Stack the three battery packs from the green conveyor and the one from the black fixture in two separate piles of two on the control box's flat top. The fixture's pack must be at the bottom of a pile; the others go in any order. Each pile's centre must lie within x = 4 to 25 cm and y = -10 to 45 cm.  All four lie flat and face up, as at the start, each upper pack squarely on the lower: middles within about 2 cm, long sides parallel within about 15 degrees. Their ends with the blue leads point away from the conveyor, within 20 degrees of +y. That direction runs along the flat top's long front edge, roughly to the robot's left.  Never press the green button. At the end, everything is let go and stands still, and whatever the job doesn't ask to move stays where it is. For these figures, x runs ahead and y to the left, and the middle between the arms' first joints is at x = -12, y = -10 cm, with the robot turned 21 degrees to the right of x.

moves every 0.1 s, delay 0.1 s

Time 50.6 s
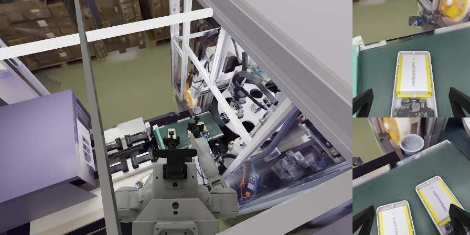C557 R544827448513561578599499484089e569815305 L490838424496552586600500505089e444819282

L503519515494501500500
L502519515495501499500
L502516512496500499500
L502513509496500500500
L502508506497500500500
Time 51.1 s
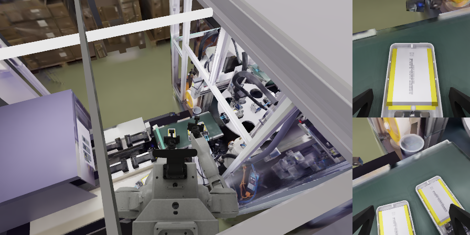C557 R544827448513561578599499484089e569815305 L491848430497560580600500504089e446819288

L501505505
L500503504499500499460
L500504503499500499460
L501501502499500499474
L502501501499501500483e496500504
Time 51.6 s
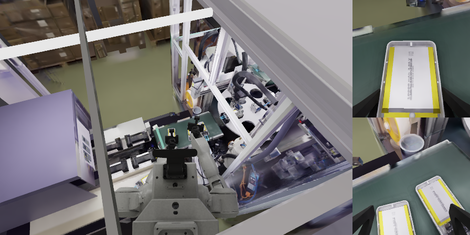C557 R544827448513561578599499484089e569815305 L491850432496562579600500504068e448818291

L502501500500501500483e495500503
L501501500500501500483
L499496500
L499490500
L499477498
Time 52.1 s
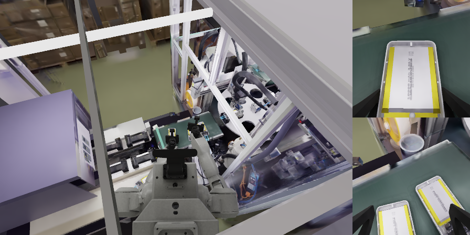C557 R544827448513561578599499484089e569815305 L492850433497562578600500503068e446818291

L499463498502501499490
L494453493510505499490
L490452487515509499490
L485466486513507500490
L484483487508504501490
